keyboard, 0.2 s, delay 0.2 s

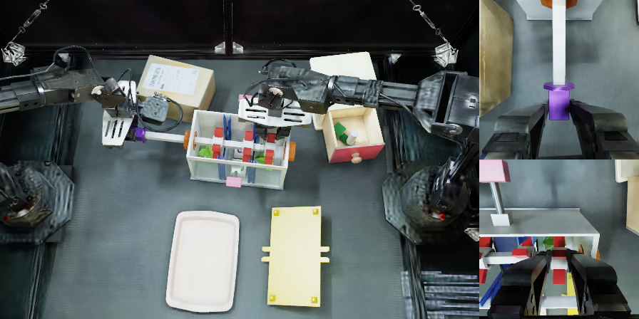R 76 938 435, 1 100 0, 99 -1 -12, 18. L -241 956 451, 17 99 -1, -11 1 -99, 24. Camera 1066, 0 93 37, 100 0 0

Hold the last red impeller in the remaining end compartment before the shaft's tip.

R> x18 L> a7 f2 w1 x24
